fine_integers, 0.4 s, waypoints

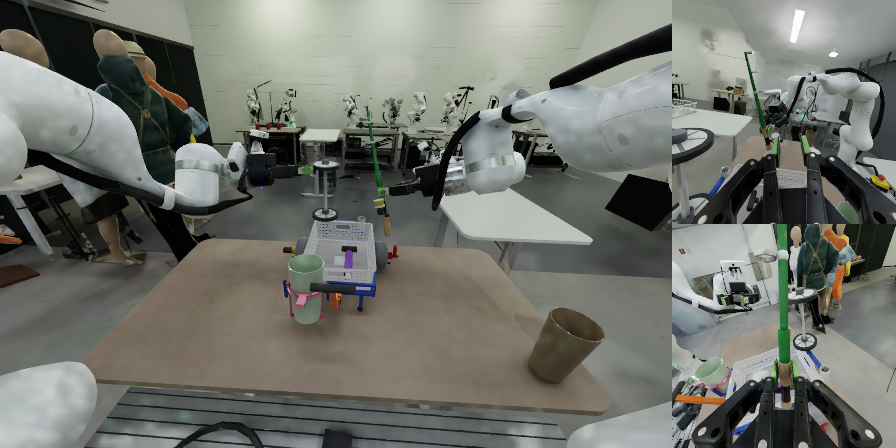R 615 -131 306, 26 92 -31, 93 -32 -18, 21. L 553 75 383, -4 -99 10, -97 6 25, 36. Camera -102 -27 571, 88 4 -47, 6 -100 1
61498,-13069,30639,-17419,-10739,-10931,2062,55306,7485,38346,12133,-9752,10287,3550

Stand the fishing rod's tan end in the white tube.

69722,-9717,32930,-17374,-8757,-15461,28,54903,9428,38704,12107,-9772,10307,3550
